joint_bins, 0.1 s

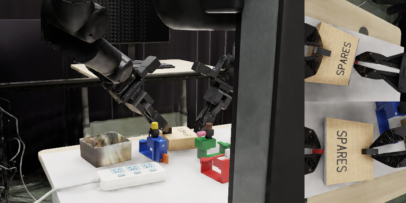R joints -33 -37 55 -57 -2 0 53, 434 -224 24, 6 49 -87, 99 -13 0, 8. L joints -33 5 -49 -54 -8 17 -44, 447 -108 55, 9 -68 -73, -99 -14 0, 15. Camera -599 405 400, 89 -40 -21, -41 -91 0

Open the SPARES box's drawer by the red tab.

128 127 128 130 127 125 129 0 128 128 128 128 128 128 128 0
